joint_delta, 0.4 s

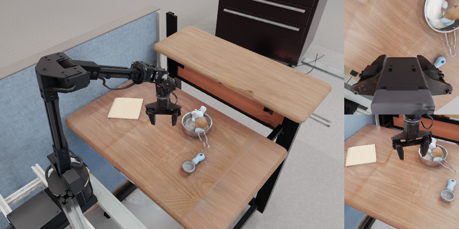R joints -5 7 22 0 60 -42, 302 -29 106, 1 -3 -100, 61 -80 3, 51. Camera -138 -473 729, 53 49 -69, 68 -73 0

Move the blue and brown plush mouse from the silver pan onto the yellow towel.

R477606345510550361499
